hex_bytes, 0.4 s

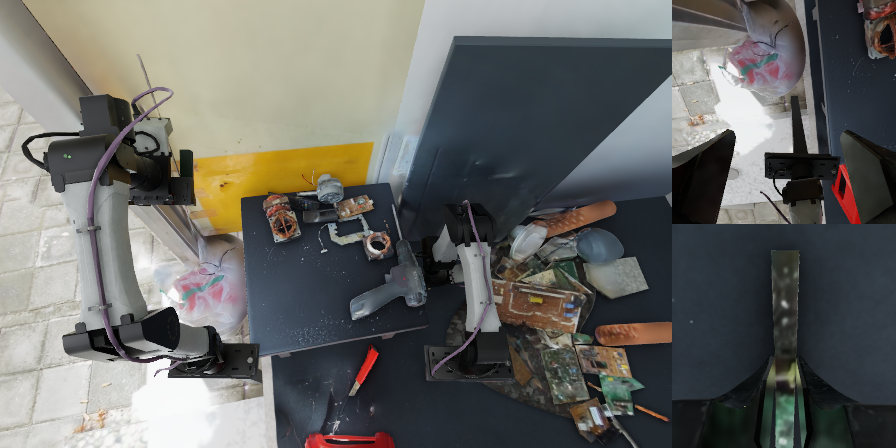R 378 1220 397, 45 89 5, 0 5 -100, 17. L -322 601 364, -2 89 46, 100 1 1, 87. Camera 1255, 2 89 46, 100 -2 0

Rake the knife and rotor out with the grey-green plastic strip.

80B9727EE8967F370DFFF800800800800800800000
